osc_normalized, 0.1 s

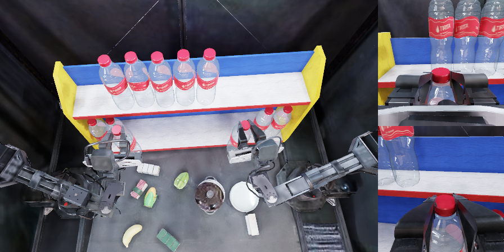R 125 -174 380, 99 16 -1, 16 -99 1, 19. L 111 201 397, 100 -1 0, -1 -100 -1, 22. Camera -169 -8 1038, 41 0 -91, -3 -100 -1

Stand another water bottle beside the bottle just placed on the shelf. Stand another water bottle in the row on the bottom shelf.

[0.004, -0.008, -0.065, -0.005, -0.001, -0.031, 1.00, 0.001, -0.023, -0.054, 0.000, 0.003, 0.014, 1.00]
